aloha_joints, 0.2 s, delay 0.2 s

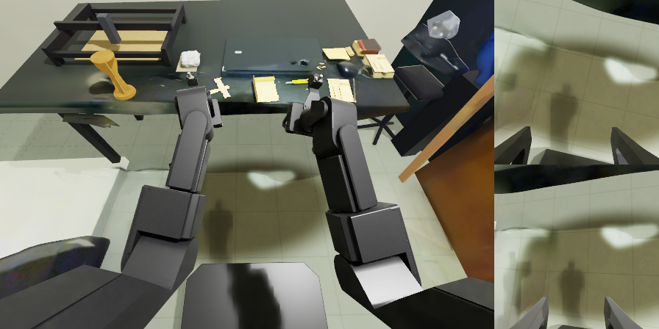R joints -17 0 12 -98 -15 -17 77, 598 -102 124, 56 27 -78, 4 -95 -30, 40. L joints 23 4 -12 87 -8 24 -84, 623 152 104, 47 10 -88, 22 -98 1, 59. Torso joints 60. Base. Camera 213 29 546, 52 -1 -86, -2 -100 0
[0.405, 0.063, -0.205, 1.524, -0.137, 0.414, -1.466, 0.59, -0.302, -0.005, 0.212, -1.717, -0.269, -0.297, 1.342, 0.40, 0.060, 0.000, 0.000, 0.000]

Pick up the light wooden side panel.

[0.404, 0.064, -0.205, 1.524, -0.137, 0.415, -1.466, 0.60, -0.302, -0.005, 0.211, -1.716, -0.268, -0.297, 1.342, 0.40, 0.060, 0.020, -0.001, 0.000]
